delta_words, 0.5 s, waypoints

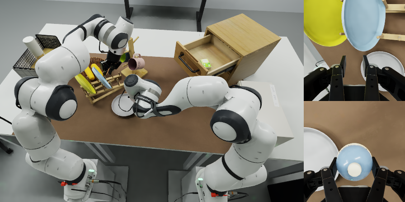R -61 911 552, 9 97 21, 85 3 -52, 66. L -269 749 689, -45 87 -18, 67 47 57, 35. Camera 998, 0 84 54, 100 0 0

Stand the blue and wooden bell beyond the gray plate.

R right 15 down 5 away 88 tipnear 2 ccw 1 tipright 1 close 40 L left 26 up 15 away 40 tipnear 5 ccw 5 tipleft 10 close 1
